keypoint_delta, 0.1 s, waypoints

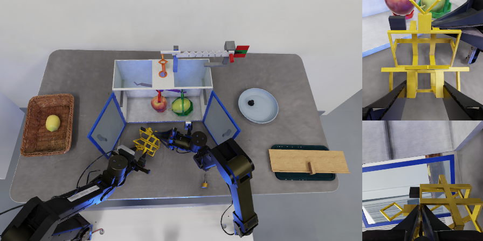R -60 896 348, -96 1 29, -4 99 -15, 3. L -120 921 284, 43 52 74, 88 -5 -47, 40. Camera 1002, 4 91 42, 100 -5 0

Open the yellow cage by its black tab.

R500499500501505501501496503 L499502498519498491485499511
